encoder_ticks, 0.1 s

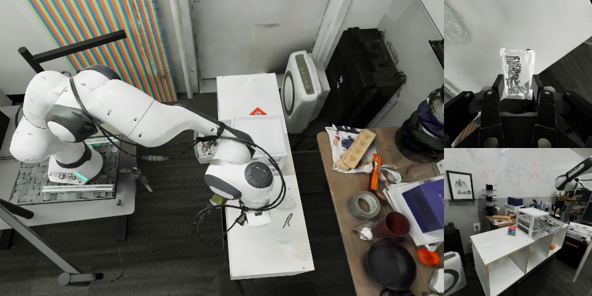R joints -12 37 -14 -86 8 123 12, 656 -281 426, -1 -2 -100, -63 -77 2, 39. Camera 559 -516 1403, 2 45 -89, 100 -6 -1
1917,2466,1886,1075,2134,3442,2184,39

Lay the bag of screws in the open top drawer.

1963,2258,1902,853,2088,3457,2115,0
